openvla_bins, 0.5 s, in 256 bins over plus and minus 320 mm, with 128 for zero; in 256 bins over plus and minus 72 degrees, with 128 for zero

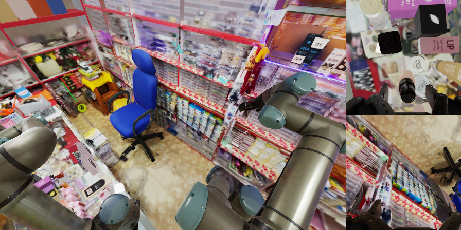R 402 -26 732, -2 24 97, -100 3 -3, 87. L -878 265 868, -1 69 73, -80 43 -42, 62. Camera 925, 1 -69 -73

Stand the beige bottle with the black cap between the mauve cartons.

128 128 128 128 128 128 254 128 130 130 128 128 128 170
